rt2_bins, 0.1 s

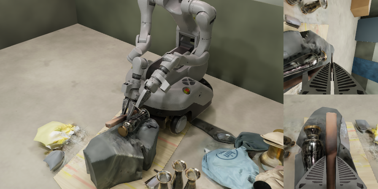R 575 83 329, 48 8 -87, 5 -100 -6, 27. L 579 188 460, 82 -6 -57, 58 11 81, 5. Camera 1588 1107 1470, -62 -55 -56, -66 75 0

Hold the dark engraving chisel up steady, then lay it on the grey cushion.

0 129 128 127 128 128 127 255 128 128 128 128 128 128 252
